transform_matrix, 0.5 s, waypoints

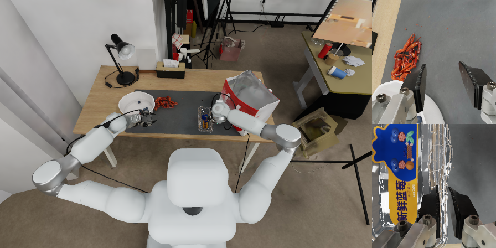R 612 -171 40, 34 -2 -94, -6 -100 0, 14. L 570 211 151, 58 -50 -64, -80 -22 -55, 36. Camera -148 37 1151, 56 -2 -83, 0 -100 2
right matrix: 0.939 -0.058 0.339 0.612 -0.055 -0.998 -0.021 -0.171 0.340 0.001 -0.941 0.040; gripper: 0.014
left matrix: -0.134 -0.805 0.579 0.570 -0.836 -0.222 -0.502 0.211 0.533 -0.551 -0.643 0.151; gripper: 0.036

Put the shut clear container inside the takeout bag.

right matrix: 0.939 -0.060 0.339 0.613 -0.057 -0.998 -0.020 -0.169 0.340 0.000 -0.940 0.062; gripper: 0.007
left matrix: -0.417 -0.665 0.619 0.534 -0.797 -0.060 -0.601 0.136 0.437 -0.744 -0.505 0.170
